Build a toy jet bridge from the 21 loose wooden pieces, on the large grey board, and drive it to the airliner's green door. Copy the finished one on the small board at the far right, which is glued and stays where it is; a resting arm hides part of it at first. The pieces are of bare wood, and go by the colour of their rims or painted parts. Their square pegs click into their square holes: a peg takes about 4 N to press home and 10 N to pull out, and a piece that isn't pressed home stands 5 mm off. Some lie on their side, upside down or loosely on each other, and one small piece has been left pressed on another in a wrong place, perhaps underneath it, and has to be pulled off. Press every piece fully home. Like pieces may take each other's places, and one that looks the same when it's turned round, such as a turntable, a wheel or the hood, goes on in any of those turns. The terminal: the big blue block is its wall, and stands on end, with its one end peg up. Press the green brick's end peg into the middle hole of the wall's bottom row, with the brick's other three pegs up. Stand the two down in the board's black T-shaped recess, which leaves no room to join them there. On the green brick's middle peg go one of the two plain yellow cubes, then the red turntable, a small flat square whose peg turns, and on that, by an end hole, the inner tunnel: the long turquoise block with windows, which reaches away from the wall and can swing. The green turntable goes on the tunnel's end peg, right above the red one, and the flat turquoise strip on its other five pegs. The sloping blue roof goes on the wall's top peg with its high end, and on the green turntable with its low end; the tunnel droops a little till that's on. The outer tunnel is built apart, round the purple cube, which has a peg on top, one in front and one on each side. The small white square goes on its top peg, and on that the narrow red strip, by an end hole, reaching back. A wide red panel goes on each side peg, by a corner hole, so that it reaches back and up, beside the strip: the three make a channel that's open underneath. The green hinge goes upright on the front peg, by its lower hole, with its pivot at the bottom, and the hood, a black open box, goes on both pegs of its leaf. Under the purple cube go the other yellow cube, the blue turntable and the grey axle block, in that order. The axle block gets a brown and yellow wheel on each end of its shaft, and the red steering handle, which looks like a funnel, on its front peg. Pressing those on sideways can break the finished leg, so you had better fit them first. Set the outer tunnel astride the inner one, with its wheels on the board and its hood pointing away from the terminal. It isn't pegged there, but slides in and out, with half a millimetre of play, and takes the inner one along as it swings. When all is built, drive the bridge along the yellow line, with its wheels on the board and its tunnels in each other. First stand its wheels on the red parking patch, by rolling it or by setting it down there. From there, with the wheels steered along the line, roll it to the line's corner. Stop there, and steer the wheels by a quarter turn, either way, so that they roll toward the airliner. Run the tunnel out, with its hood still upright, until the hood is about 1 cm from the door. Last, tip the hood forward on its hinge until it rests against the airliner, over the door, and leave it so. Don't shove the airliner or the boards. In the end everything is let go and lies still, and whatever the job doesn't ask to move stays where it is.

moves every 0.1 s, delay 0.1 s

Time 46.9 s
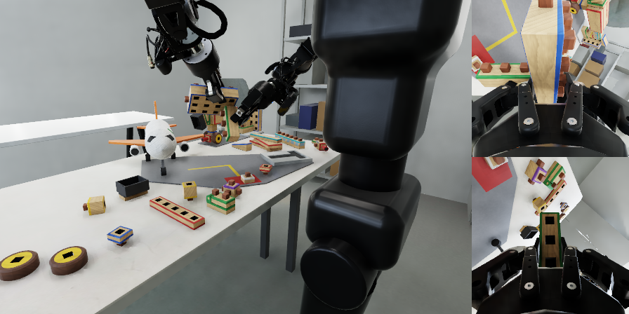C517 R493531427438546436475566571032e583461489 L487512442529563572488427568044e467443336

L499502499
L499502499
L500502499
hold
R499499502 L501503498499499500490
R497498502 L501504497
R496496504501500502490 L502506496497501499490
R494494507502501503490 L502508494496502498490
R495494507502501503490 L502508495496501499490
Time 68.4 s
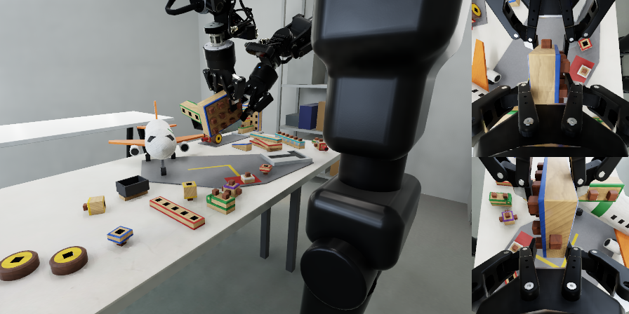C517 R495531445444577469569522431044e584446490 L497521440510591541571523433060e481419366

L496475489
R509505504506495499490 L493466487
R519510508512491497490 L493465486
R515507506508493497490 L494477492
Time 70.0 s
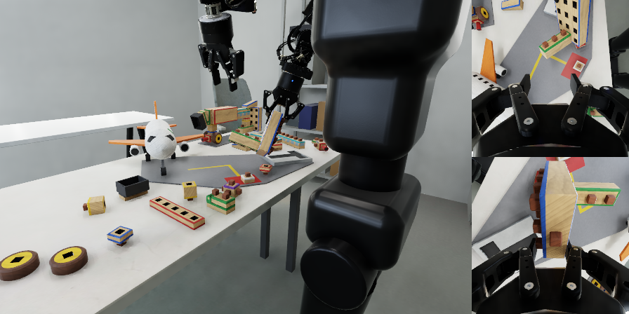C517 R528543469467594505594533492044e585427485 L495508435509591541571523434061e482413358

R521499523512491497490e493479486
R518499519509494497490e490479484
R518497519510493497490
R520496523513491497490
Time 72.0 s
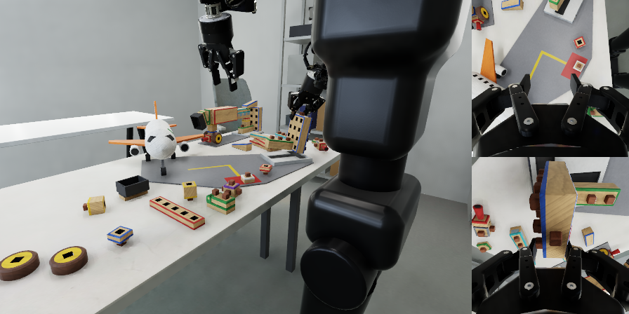C517 R553543497474588539594515529044e563418463 L495508435509591541571523434061e482413358

R502503502
hold
hold
hold
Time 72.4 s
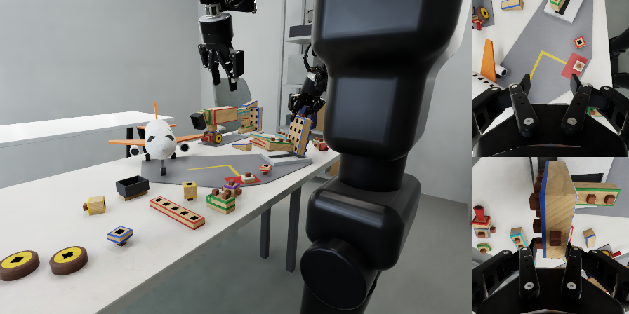C517 R554543498474588540594514530044e562420463 L495508435509591541571523434061e482413358

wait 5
R500504499496498498490
R501509498491497497490
R501509500494499498490
R501508502e492508497
R502505503e492508496
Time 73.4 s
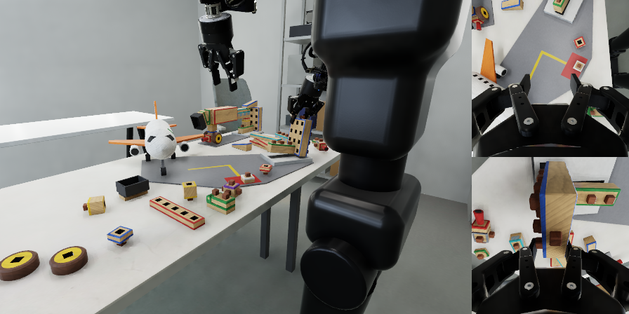C517 R554547497475591532594515530044e562421463 L495508435509591541571523434061e482413358

R504503506
R505501508
R505501507
R504500503501501500490
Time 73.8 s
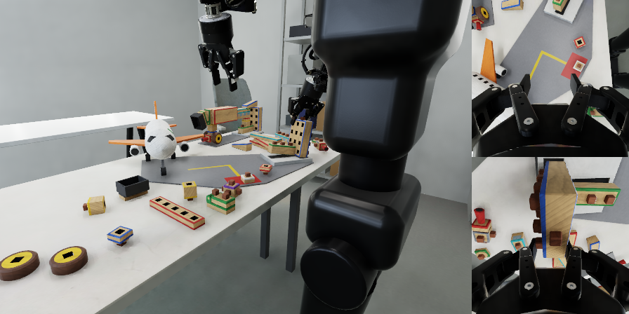C517 R555548499476592532594514531044e560423463 L495508435509591541571523434061e482413358

R503500500502501501490
R502501496503501501490
R502502495503501501490e495505497
R500502495503500498490
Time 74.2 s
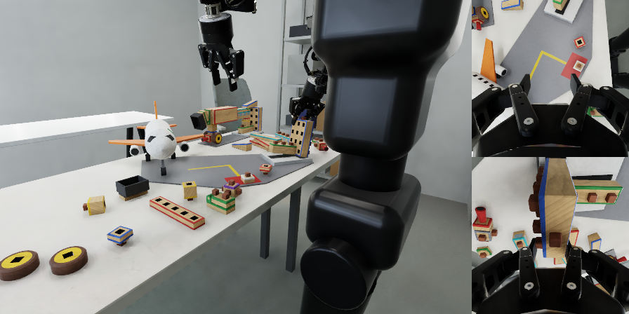C517 R556547499475590536594514530044e559423463 L495508435509591541571523434061e482413358

R498502495502500495490
R496502494501500493490
R496502493501500493490
R495502493501498494490e499497495
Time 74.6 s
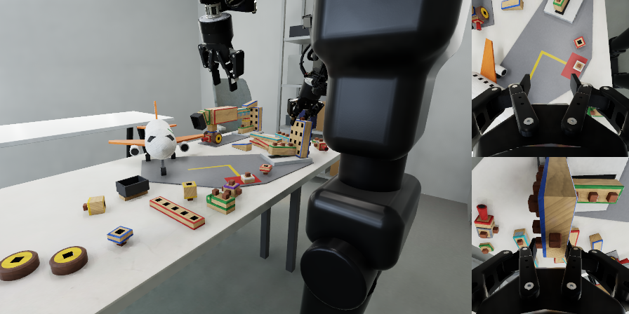C517 R554547499481590540595506530044e557423459 L495508435509591541571523434061e482413358

R494503494500497495490e501497500
R497503494499501496490
R499503492499504497490
R498503492499501498490
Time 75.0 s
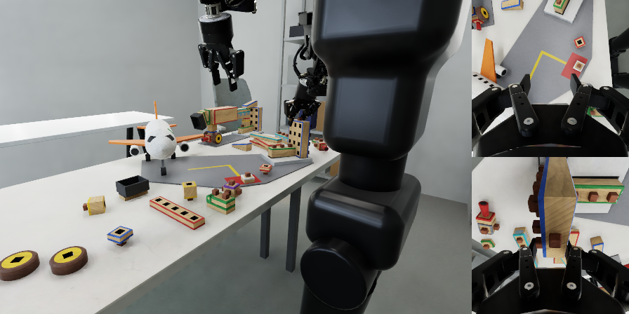C517 R553548498487590542596500529044e557423457 L495508435509591541571523434061e482413358

R497503494499497498490e504499506
R498503495498498499490e506498509
R499503496
R499503495
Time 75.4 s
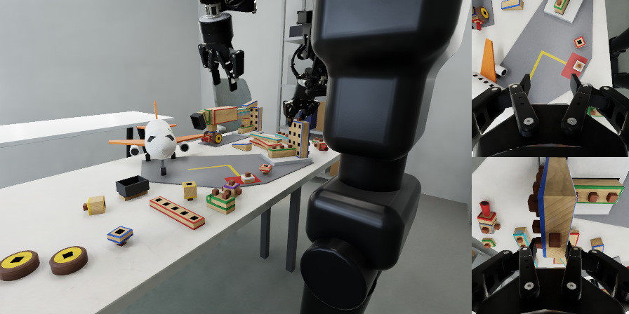C517 R553548498488590542595499531044e557422458 L495508435509591541571523434061e482413358

R499503495
R499503495
R499503495
R499503495
R499503495
R499503495
R500503495
R500503495
R499503495
R499503495
R500503495
R500503495
R500501498
R500499501499500501490
R500499501
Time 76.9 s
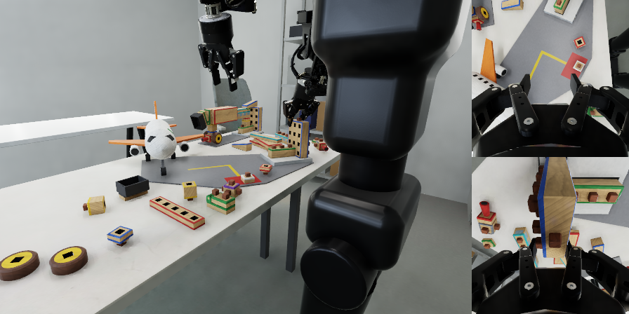C517 R553548498487590541595499531044e558422459 L495508435509591541571523434061e482413358

R500499501499500502490
R502499502
R503499503
R503500501501500501490
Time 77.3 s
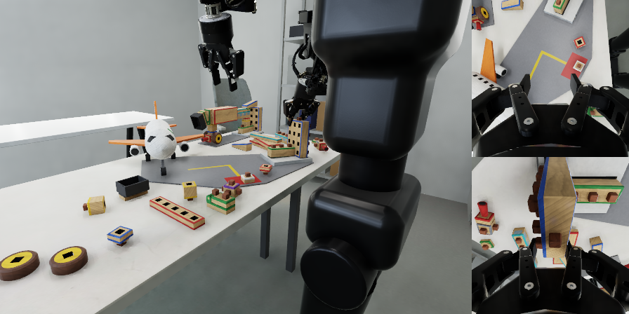C517 R553547499485590540595501531044e558422460 L495508435509591541571523434061e482413358

R503501500502500502490
R502501498503500501490
R501501497504499500490
R500501496504500499490
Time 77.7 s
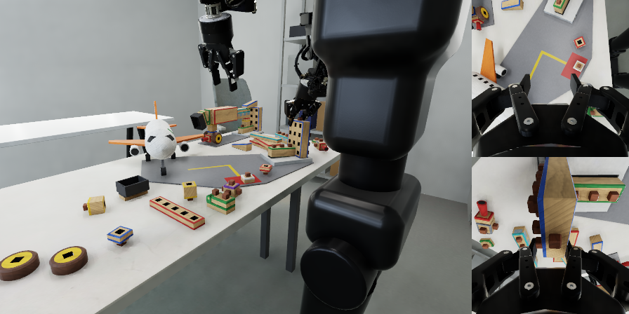C517 R553547499483588544595502532044e558423460 L495508435509591541571523434061e482413358

R501501495503503499490
R500501495502501498490
R498502495501498498490
R499501496e503499505
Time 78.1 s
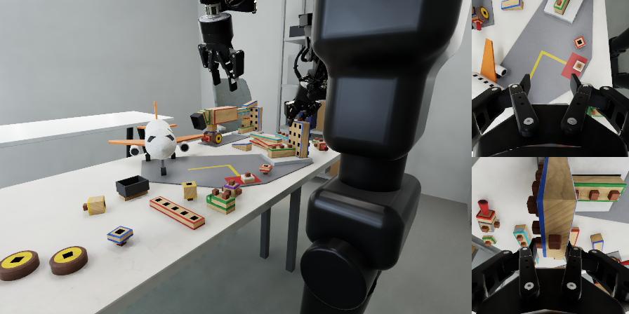C517 R553547498485587548595499531044e556424458 L495508435509591541571523434061e482413358

R499501497498500500490e506497509
R500501498
R500501498
R500501498
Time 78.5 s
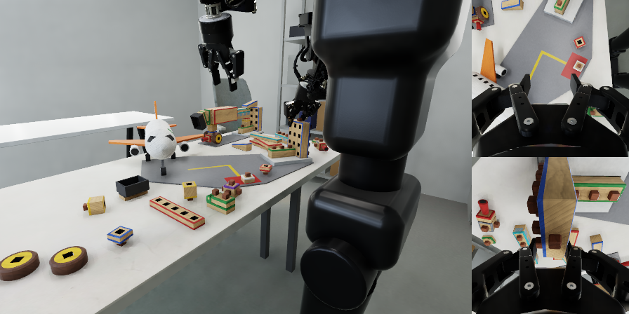C517 R553547498486587547595499531044e557423459 L495508435509591541571523434061e482413358

R500501498
R500501498
R500501498
R500501498
R500501498
R500501498
R500501498
R500501498
R499501498
R499501498
R500501499
R500500501500500500490
R500500500500500500520
R500500500500500500520
R500500500500500500518
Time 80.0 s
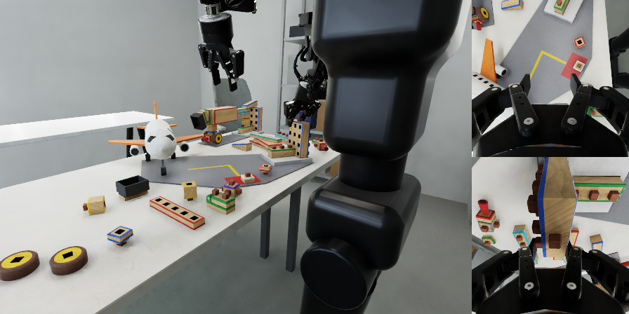C517 R553548498486587547595499531058e557423460 L495508435509591541571523434061e482413358

hold
hold
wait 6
R501491498 L506504501499496493495
R501482496 L513507501498493486495
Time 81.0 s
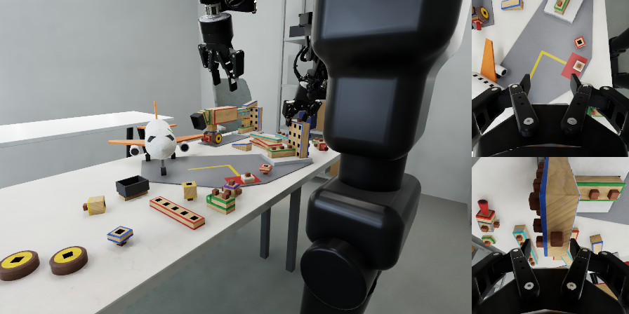C517 R553547498486587547595499531062e558421459 L496508435511590541573520435061e481414358

R501476495 L515509501497491483500
R501474494 L514508502498491483500
R500483496 L513508502498490484500
R499494499 L513507502497490484500
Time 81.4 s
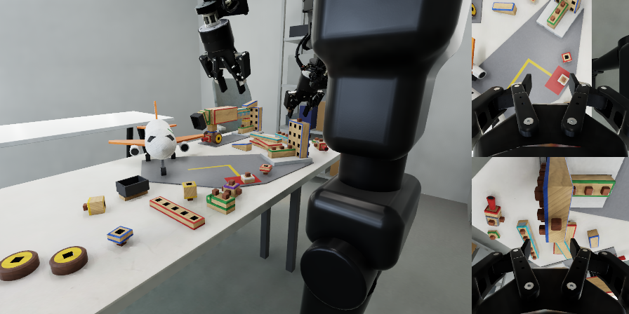C517 R553538496485587547595499531062e561415455 L502510436527587541584499445058e478419359

L513506503497490484500
L513506503497490484500
L513507502497490484500
L512507503496489484500e489521497
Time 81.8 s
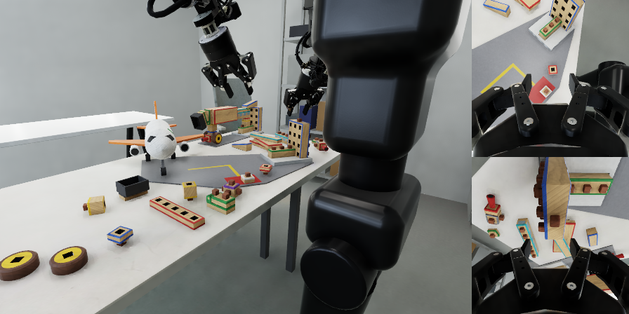C517 R553538496485587547595499531062e561414455 L507512437541581542588478458058e475425359

L511506503496489484500e489522496
L510505504497489484500
L509505504496488485500
L508505504496488485500
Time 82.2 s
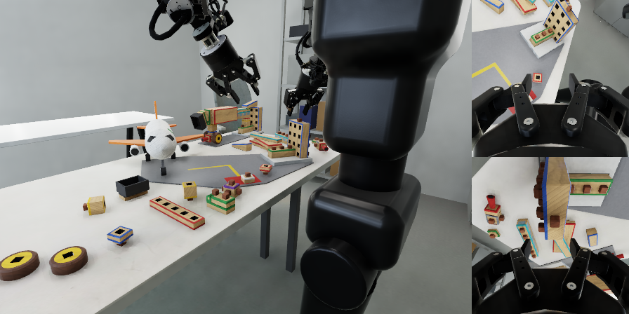C517 R553538496485587547595499531062e561414455 L512513440552572545585453477058e471433358

L508505504496489485500
L507506504496488485500
L507506505495488486500e494521494
L507505505495488486500e494522494
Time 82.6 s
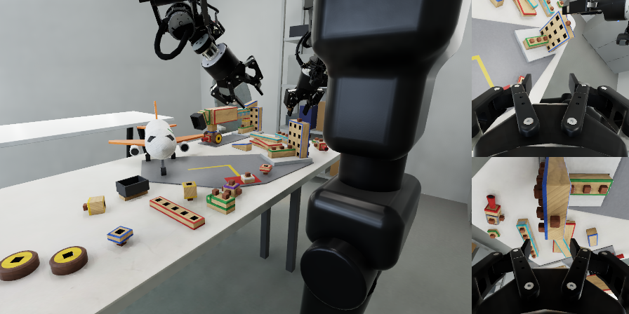C517 R553538496485587547595499531062e561414455 L514514442558564550576436494058e469439357

L506505505495488485500
L505506504495488486500
L505506505494488486500
L506506505494488486500
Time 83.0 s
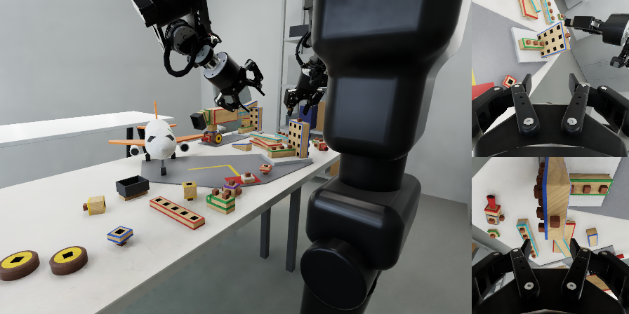C517 R553538496485587547595499531062e561414455 L515516444560557556563423510058e468445356

L506507504494488487500
L505507504494488487500
L505507504494488487500
L505507505494488487500
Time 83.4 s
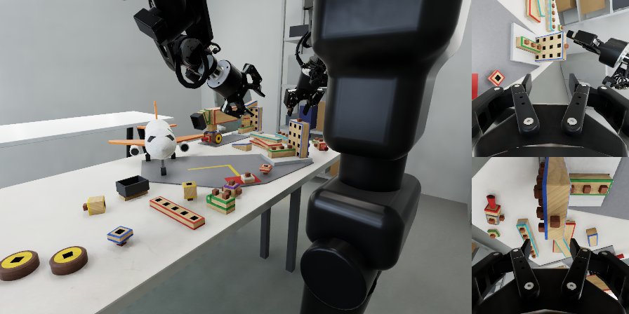C517 R553538496485587547595499531062e561414455 L515518447560551562545415527058e467450355

L505508504493488487500
L504508504493488487500
L504509503493488487500
L504509503493488488500
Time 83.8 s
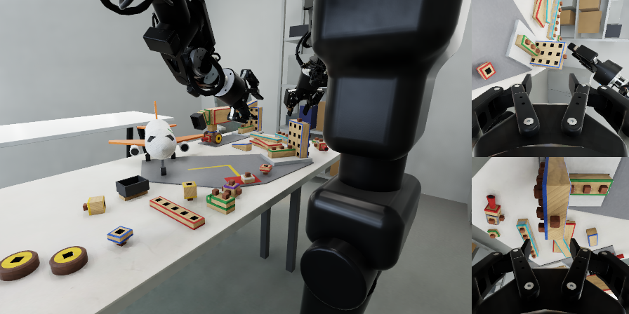C517 R553538496485587547595499531062e561414455 L515522449557547568522412542057e467454354

L503510503492488488500
L503510503492488487500
L503510503492488488500
L504511502492488488500
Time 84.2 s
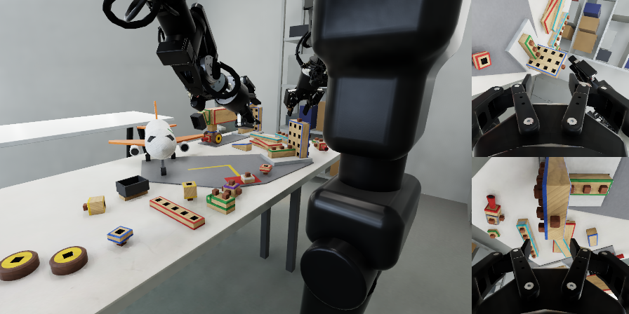C517 R553538496485587547595499531062e561414455 L514527450551545573495417555057e467458354

L504511502492488488500
L503512501491488488500
L503511501491488488500
L503512501491488488500e502514496
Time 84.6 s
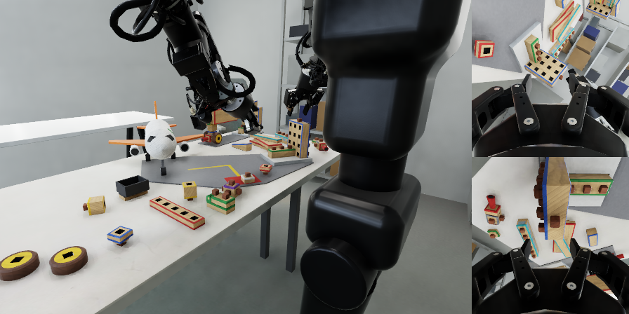C517 R553538496485587547595499531062e561414455 L514532450545547576471427562057e468463353

L504513500491488488500e502515496
L504513500491488488500
L505513499490489489500
L504513499490489489500
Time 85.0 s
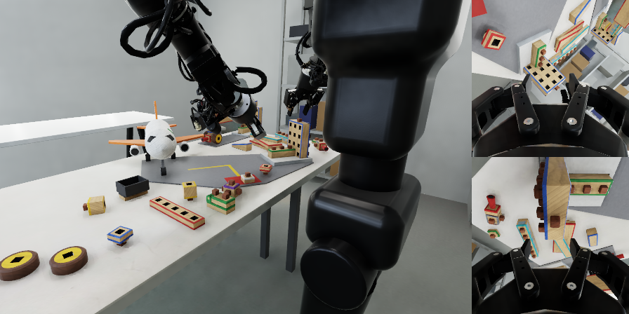C517 R553538496485587547595499531062e561414455 L514537450540550577452440564057e469467353

L505513499490489489500
L505514498490488489500
L506513498490489488500
L505513498490489488500
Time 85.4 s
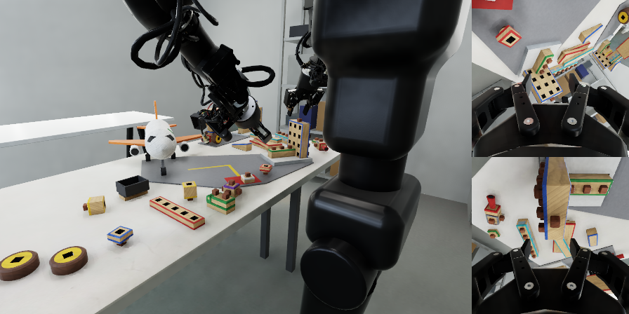C517 R553538496485587547595499531062e561414455 L515543448535556575433459562057e470470353

L505514497490489489500
L505514497490488490500
L506514496489489489500
L508514496489489489500
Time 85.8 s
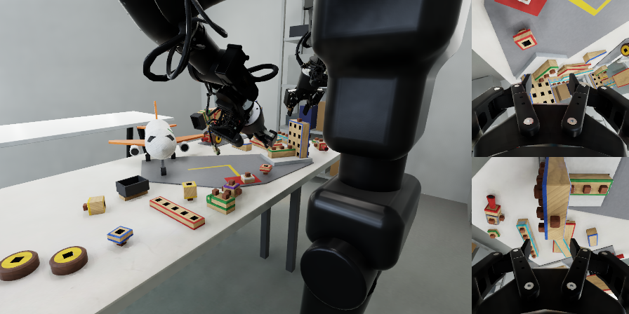C517 R553538496485587547595499531062e561414455 L516550446531563571417482553057e471475353

L507514496489489489500
L507513496490490490500
L504508498494493494500
L503507499497496497500
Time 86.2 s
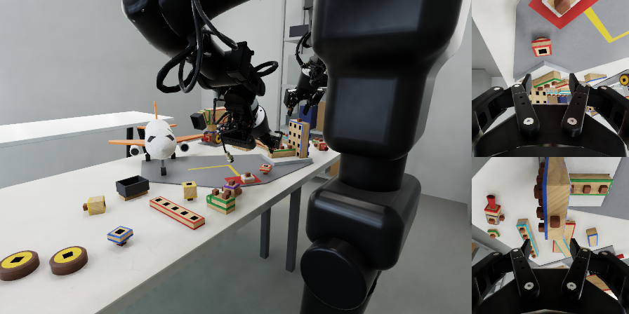C517 R553538496485587547595499531062e561414455 L518555444530568567410497543057e473478354

L503508499497497497500
L502509498497497497500
L502508499498498497500
L502508499497498498500
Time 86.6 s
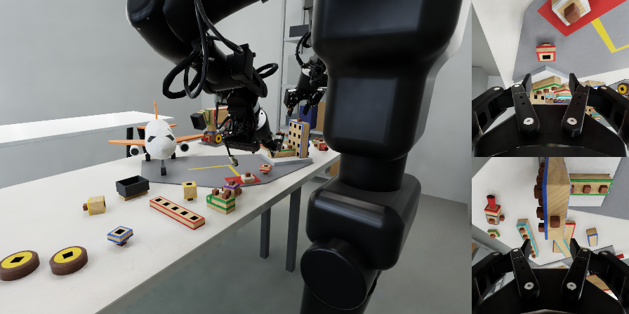C517 R553538496485587547595499531062e561414455 L519558443530569566409501540057e474480354

L502508499497497498500
L503505500498498498500e504508498
L502503500
hold
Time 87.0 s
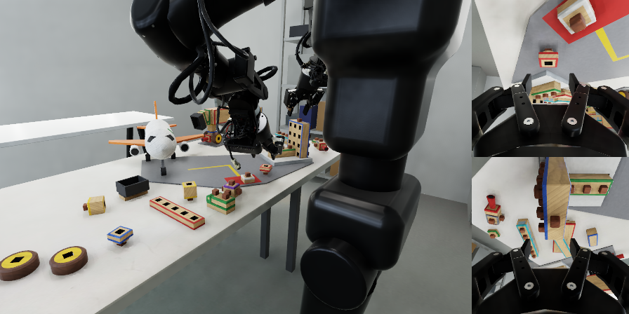C517 R553538496485587547595499531062e561414455 L519560443530570565408505538057e475482354

hold
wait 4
L501509503
L502515506
L504515505
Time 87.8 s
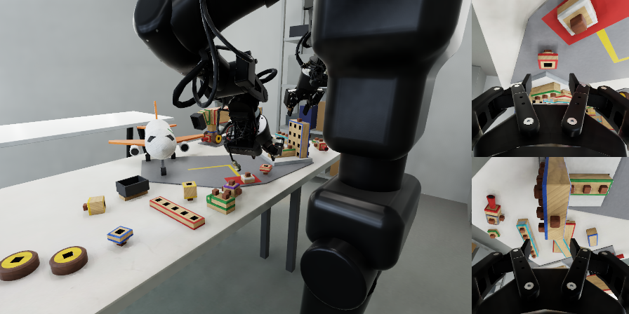C517 R553538496485587547595499531062e561414455 L519563444530570565408505538057e476484355

L504512504
L503510503
L502509503
L502508503
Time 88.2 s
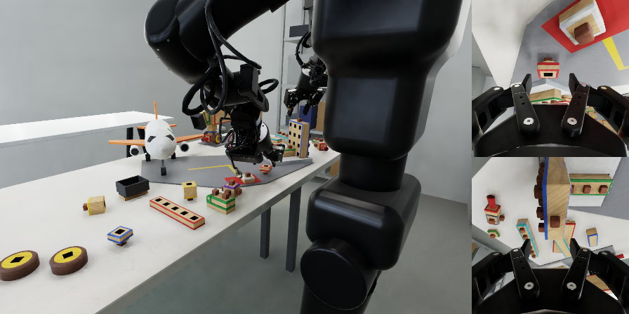C517 R553538496485587547595499531062e561414455 L520567446530570565408505538057e478486357

L502505502
L502505501
L502506502
L502507502
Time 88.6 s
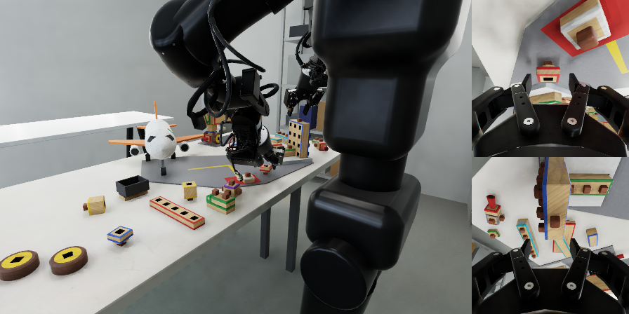C517 R553538496485587547595499531062e561414455 L521569447530570565408505538057e479487358

L502504501
L501502500501500500460
L500501500501500500460
L500501499500500500460
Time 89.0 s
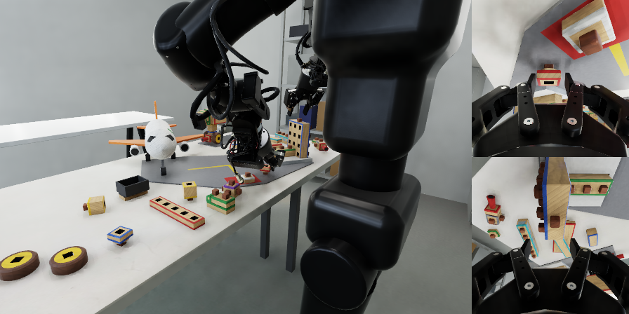C517 R553538496485587547595499531062e561414455 L521570447530570565408504538031e480488359

L500501500500500500469
L500501500500500500469
L500500499500500500469
hold
hold
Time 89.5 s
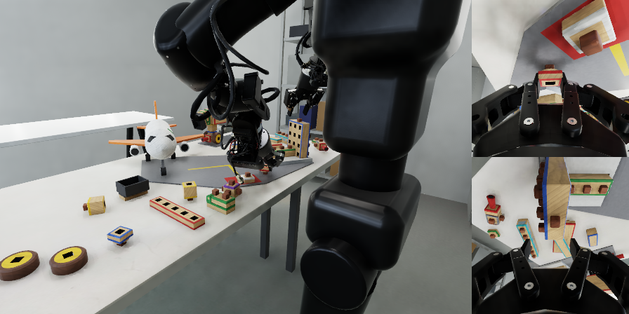C517 R553538496485587547595499531062e561414455 L521570447530570565408505538031e480488358

hold
hold
L497486499
R501499500 L496471498500499500490
L495471501
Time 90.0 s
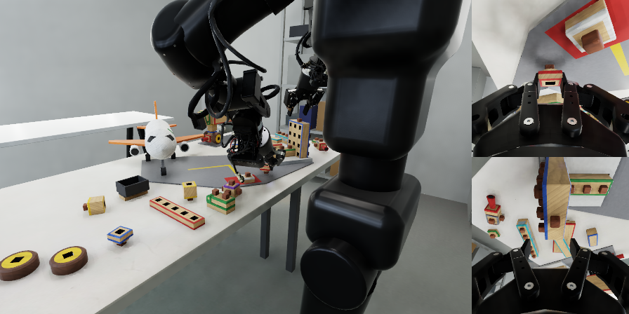C517 R553538495486587547595499531062e561414455 L521566446530570565407505537031e478487356

L485481494502495500490
L473487486502490501490
L468488481501489501490
L470489481501490501490
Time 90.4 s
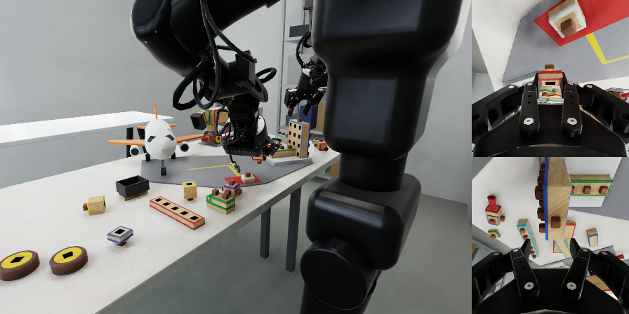C517 R553538495486587547595499531062e561414455 L511559440521569569404503526031e474482348

L469489481502489501490
L470490480502489501490
L470490479501490502490
L470490479501490503490
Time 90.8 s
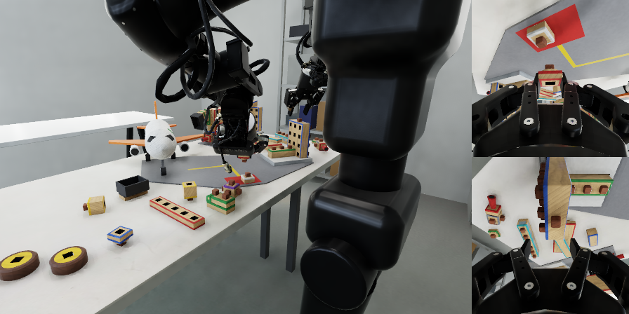C517 R553538495486587547595499531062e561414455 L501555433511568572401501514031e472479339

L471489479501490503490
L472489478501491503490
L471489478501491504490
L471489478500491505490e503492474
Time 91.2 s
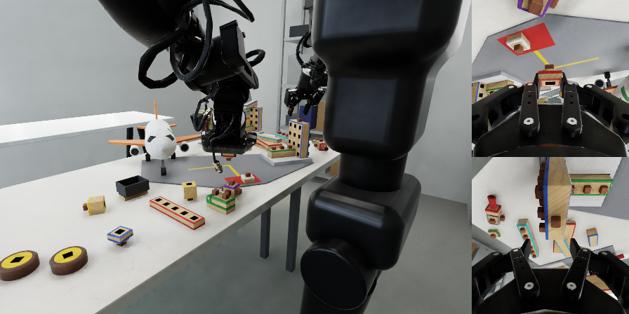C517 R553538495486587547595499531062e561414455 L489551424498567574400496501031e472475329

L472488478500492505490e504492474
L473488477500492505490
L473489477500492505490
L473487477500492505490
